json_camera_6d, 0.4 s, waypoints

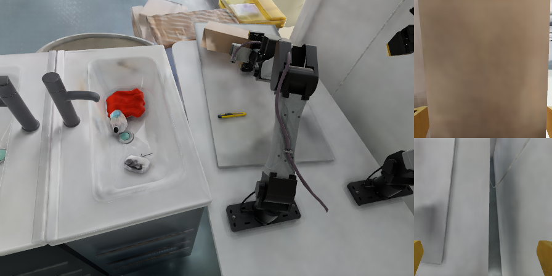R 547 -240 682, -21 15 97, 97 -12 23, 94. L 163 -363 1003, -25 -62 74, 17 -78 -60, 93. Camera 663, 11 -58 -81
{"right": {"position": [0.547, -0.240, 0.682], "rotation": [-0.148, -0.982, 0.121, 0.966, -0.117, 0.229], "gripper": 0.094}, "left": {"position": [0.163, -0.363, 1.003], "rotation": [-0.954, 0.026, -0.298, 0.165, -0.785, -0.597], "gripper": 0.093}}

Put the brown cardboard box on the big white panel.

{"right": {"position": [0.547, -0.240, 0.682], "rotation": [-0.148, -0.982, 0.120, 0.966, -0.118, 0.229], "gripper": 0.094}, "left": {"position": [0.168, -0.348, 1.021], "rotation": [-0.948, 0.004, -0.318, 0.130, -0.907, -0.400], "gripper": 0.094}}
